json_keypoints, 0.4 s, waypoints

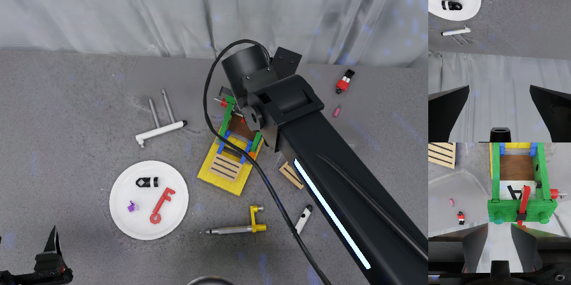R 490 -111 206, 45 -21 -87, 43 90 0, 32. L 248 283 281, 80 11 -59, -12 99 2, 82. Camera 235 0 768, 31 -1 -95, -2 -100 0
{"right": {"points": [436.2, -85.7, 310.3, 479.0, -134.3, 206.1, 501.2, -87.6, 206.2]}, "left": {"points": [151.4, 269.4, 351.2, 241.2, 333.4, 281.5, 253.8, 232.0, 279.7]}}

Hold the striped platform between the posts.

{"right": {"points": [429.3, -125.9, 314.9, 450.4, -191.1, 203.7, 501.8, -101.9, 208.9]}, "left": {"points": [151.4, 269.4, 351.3, 241.1, 333.6, 281.4, 253.8, 231.6, 279.6]}}
